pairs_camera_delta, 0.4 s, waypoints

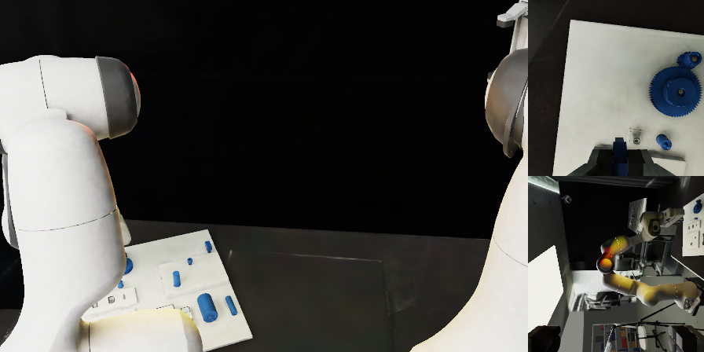R 370 -197 795, -92 29 -25, 10 82 57, 78. L -398 201 1154, 0 84 54, 89 -24 38, 9. Camera 880, 0 -84 -54

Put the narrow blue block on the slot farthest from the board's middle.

R: position x=+0 y=+0 z=+0 | L: position x=+16 y=+61 z=-25 rotation rx=+0.2 ry=+6.0 rz=+3.8 grip=-9
